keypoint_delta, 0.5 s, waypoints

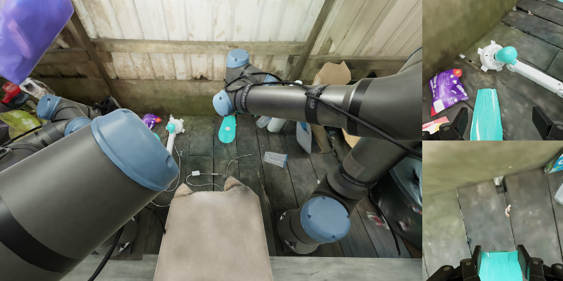R 102 625 610, 4 99 11, 98 -1 -21, 52. L -320 604 500, 48 78 40, 62 2 -78, 87. Camera 765, 1 81 59, 100 -1 0

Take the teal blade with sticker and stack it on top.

R395479466541498520483500466 L628463479507495490509497502
